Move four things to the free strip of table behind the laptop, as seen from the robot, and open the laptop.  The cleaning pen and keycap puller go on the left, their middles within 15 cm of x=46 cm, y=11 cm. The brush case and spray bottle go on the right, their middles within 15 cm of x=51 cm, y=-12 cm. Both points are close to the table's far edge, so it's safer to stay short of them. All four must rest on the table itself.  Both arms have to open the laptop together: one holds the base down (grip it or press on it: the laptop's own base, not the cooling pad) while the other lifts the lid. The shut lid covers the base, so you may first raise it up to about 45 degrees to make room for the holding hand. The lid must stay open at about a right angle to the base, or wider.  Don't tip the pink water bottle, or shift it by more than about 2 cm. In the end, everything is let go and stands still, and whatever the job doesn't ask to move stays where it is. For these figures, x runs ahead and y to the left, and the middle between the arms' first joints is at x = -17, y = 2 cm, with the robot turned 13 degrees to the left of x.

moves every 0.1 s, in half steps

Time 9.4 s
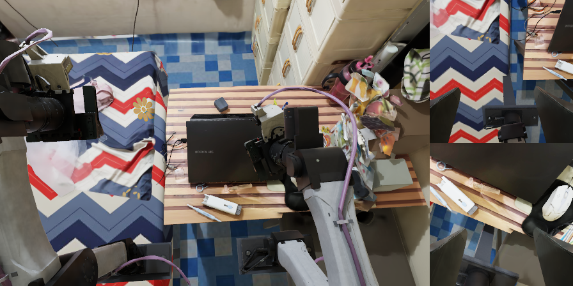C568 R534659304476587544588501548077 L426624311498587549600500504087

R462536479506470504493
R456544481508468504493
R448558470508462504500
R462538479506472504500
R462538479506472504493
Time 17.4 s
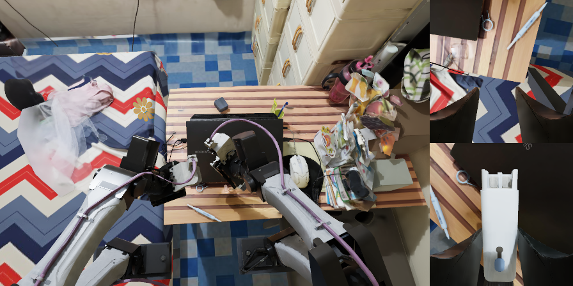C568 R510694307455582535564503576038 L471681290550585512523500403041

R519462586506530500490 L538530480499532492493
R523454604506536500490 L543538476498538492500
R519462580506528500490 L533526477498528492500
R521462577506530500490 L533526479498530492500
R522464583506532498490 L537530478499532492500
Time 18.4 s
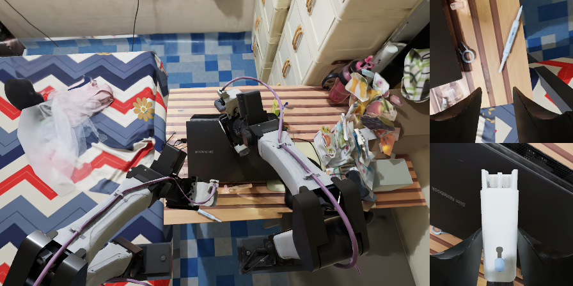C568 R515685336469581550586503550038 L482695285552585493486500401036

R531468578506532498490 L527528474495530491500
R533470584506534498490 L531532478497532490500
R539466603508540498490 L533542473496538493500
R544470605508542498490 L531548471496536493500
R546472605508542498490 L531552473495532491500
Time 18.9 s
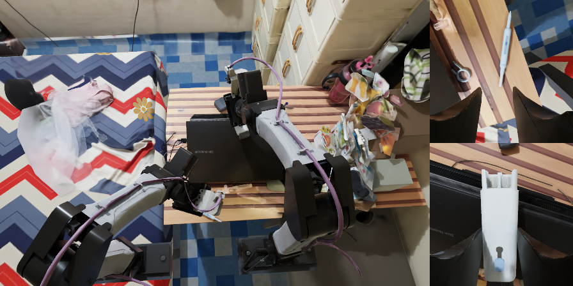C568 R518682351478581555594502534038 L486703283550585483468500405036

R550476604508542498490 L527556474495528491500
R549484602506544498490 L523556474494520494500
R548488602507544496490 L519552473494514494500
R548494602507544496490 L517550474494510494500
R543502600507536496490 L511532475492506494500
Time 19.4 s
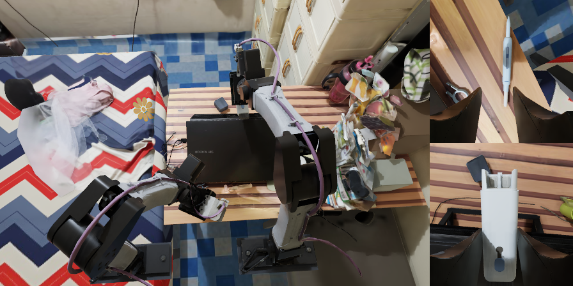C568 R522682371492580560599501511038 L490715282549584478458501409036

R541506594505528496490 L507516475491506497500
R536508581505520496490 L508502480494504494500
R533504569505516496490 L512500484494504494500
R529502558505512496490 L509500482494504494500
R527498550505510496490 L509500482494504494500
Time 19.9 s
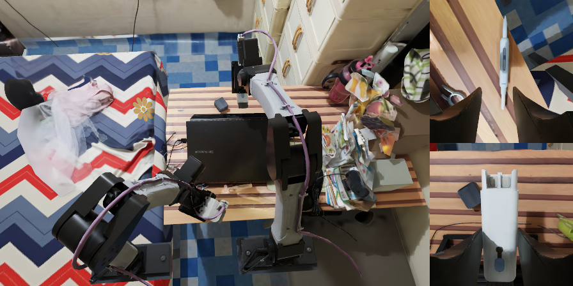C568 R524687383497580560600501504038 L490716281549584478458501409036

R529498543505510496490 L509500482494504494500
R527498538505508496490 L509500482494504494500
R528498535505508496490 L510500484494504494500
R526498534503508497490 L510500484494504494500
R526496534505508496490 L508500487494504496500
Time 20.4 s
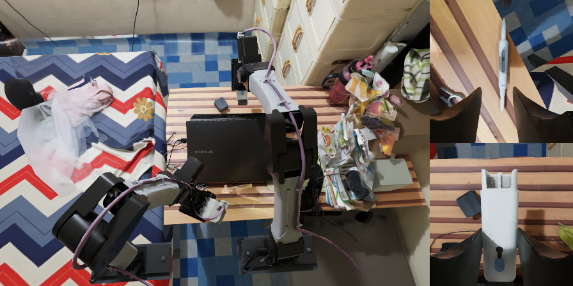C568 R524689387497580560600501503038 L490716280550584477457500409036

R526496534505508496490 L506500487495504497500
R526494529505508496490 L506500487495502497500
R527492525505508496490 L507500489497502497500
R528490521503508497490 L505500490
R528488521505508496490 L505500490
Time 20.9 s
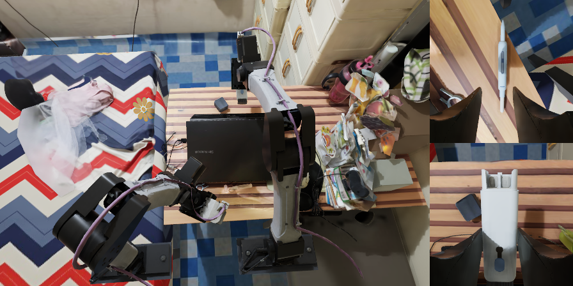C568 R524690389497580560600501503038 L490717280550584477457500410036

R526488521505508496490 L503500491
R525490519505506496490 L503500491
R525490519505506496490 L505500490
R525490519505508496490 L506500492
R525490519503508497490 L506498492
R525490519503506497490 L506498492
R525490519505506496490 L504500492
R527490519505506496490 L504500492
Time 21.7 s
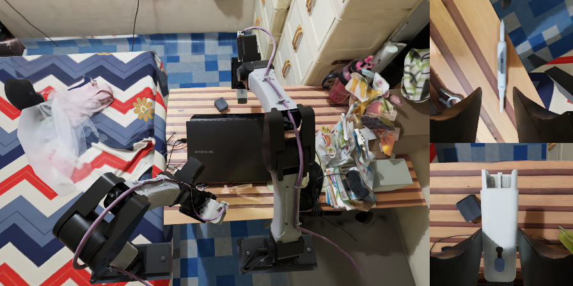C568 R524690389497580560600501503038 L490717280550584477457500410036

R526490517503506497490 L506498492
R526490517503506497490 L506498492
R524490517505506496490 L504500492
R524490517505506496490 L504500492
R524490517503506497490 L506498492
R524490517503506497490 L506498492
R524490517505506496490 L506498492
R524490517505506496490 L504500492
R524490517503506497490 L506498492
R524490517503506497490 L504500492
R524490517505506496490 L504500492
R524490517505506496490 L504500492
R524490517503506497490 L504500492
R524490517503506497490 L504500492
R524490517505506496490 L504500492
R524490517505506496490 L504500492
R524492517503506497490 L503500495
R524492517503506497490
R524490517505506496490
R524490517505506496490
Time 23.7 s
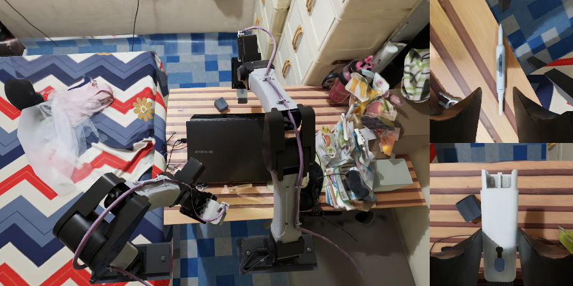C568 R524690389497580560600501503038 L491716279550583475456500410036

R524492517503506497490
R525520519501506496490 L503516491
R524548524497506497490 L510530484
R525574526494506496490 L507534481
R524584528494506496490 L500532485495498504500
R524560528497506497490 L498522494
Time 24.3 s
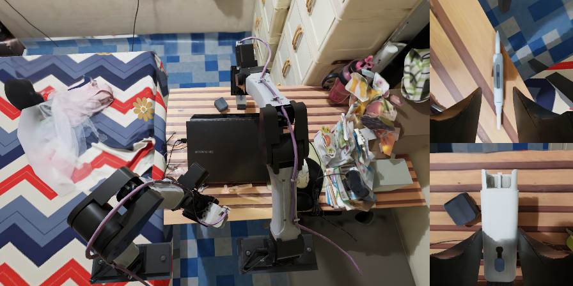C568 R525704389498584555600500503038 L493722277551582475456500410036

R522552531499506498490 L499520496
R522550535502506499490 L499520496
R523538533504506499490 L499516496
R522548524504506499490 L497516497
R521550525506506498490 L499516498
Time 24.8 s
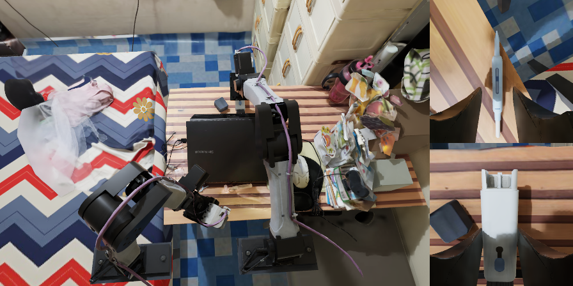C568 R525715392499584554600500502038 L493725277551582475456500410036

R521552520504504499490 L499518496
R521560508 L499516496
R523552505 L499510496
R523542505 L497508497
R522528503499506498517 L495508497499500503464
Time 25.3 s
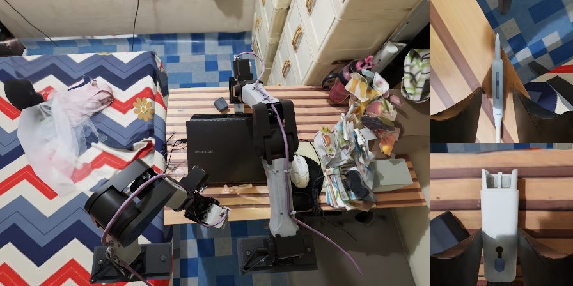C568 R525723393498584555600501502038 L493727277552582475456500410036

R524522503499506498517 L495508497499500504464
R523518501499504498515 L494508502501500504484
R523518501 L493508504504500505489
R524518496497506497500 L493508504504500505489
R524520496497506497500 L493508504504500505489
R524518496497504497500 L493508504
R524518496497504497500 L493508504
R524520496497506497500 L493508504
R525482492497504497500 L491482505
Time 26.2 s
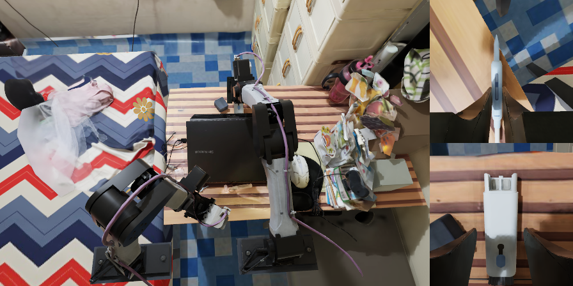C568 R524723394498583556600501502054 L494727276552581474456499410011

R525442488497504497500 L487456506
R524398484497500497500 L489420525505490503490
R521346500506496498500 L503392554511482494490
R517354522516496499500 L510418558515484493490
R518350524520480496500 L514424584514472491490
